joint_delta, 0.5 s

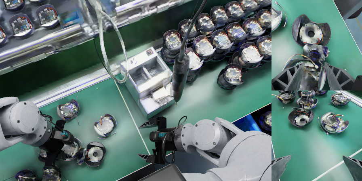R joints 32 54 -90 -141 -4 23 35, 175 -71 70, 38 64 -67, 86 -51 1, 82. L joints -24 -53 64 -111 -46 5 -43, 242 151 58, -33 -21 -92, -86 46 21, 33. Camera 94 -15 802, 32 -15 -94, -43 -90 0

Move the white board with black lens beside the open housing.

L518470486514477528493501
